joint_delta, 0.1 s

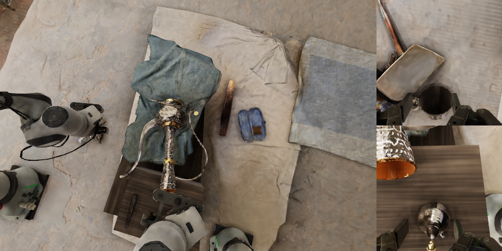R joints 7 -69 40 -148 38 82 28, 106 -203 347, -4 -2 -100, -2 -100 2, 69. L joints -8 10 -28 -156 20 163 -65, 306 230 36, 1 2 -100, 19 -98 -2, 62. Camera 277 -207 1045, 16 5 -99, 27 -96 0

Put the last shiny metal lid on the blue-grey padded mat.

R516472497471504523483501 L494526507506508516484499
